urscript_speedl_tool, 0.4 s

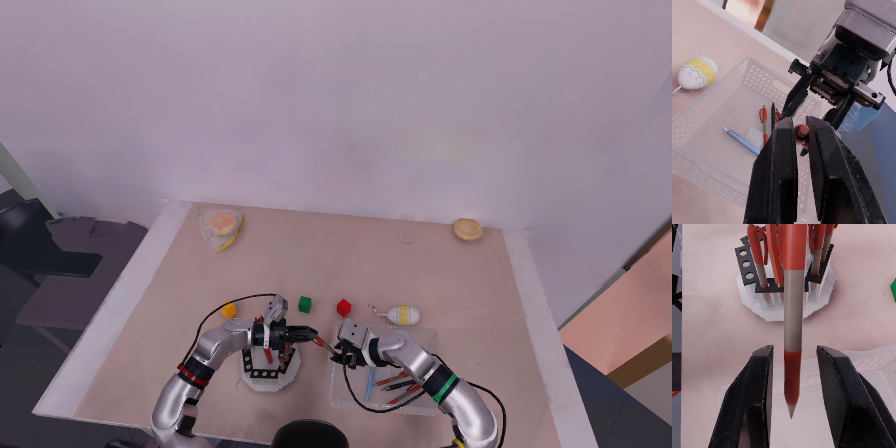R 10 819 354, -77 61 20, 30 7 95, 25. L -45 764 375, 98 17 9, 16 -48 -86, 8. Camera 991, 1 73 69, 100 -1 0

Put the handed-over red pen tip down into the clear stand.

speedl(in_tool([-0.006, 0.004, -0.072, 0.00, -0.02, -0.01]), a=5) # right
rq_move(174) # right
speedl(in_tool([0.000, 0.003, -0.004, 0.01, -0.02, 0.00]), a=5) # left
rq_move(255) # left
